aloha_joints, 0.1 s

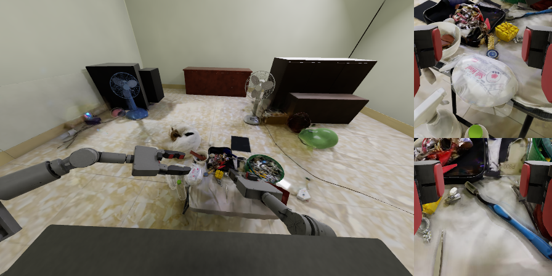R joints 83 -113 -85 -115 0 55 -13, 606 -206 91, 80 12 -59, -1 -98 -20, 106. L joints -115 -38 137 -110 -85 35 39, 615 155 174, 37 -78 -50, -92 -40 -4, 106. Torso joints 78. Base. Camera 133 3 760, 79 2 -62, 3 -100 1
[-2.005, -0.671, 2.386, -1.920, -1.484, 0.609, 0.672, 1.00, 1.443, -1.966, -1.485, -2.010, 0.000, 0.953, -0.226, 1.00, 0.078, 0.000, 0.000, 0.000]

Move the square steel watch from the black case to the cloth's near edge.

[-2.005, -0.672, 2.386, -1.919, -1.484, 0.609, 0.673, 1.00, 1.530, -1.999, -1.583, -1.935, -0.232, 0.947, 0.076, 1.00, 0.078, 0.000, 0.000, 0.000]
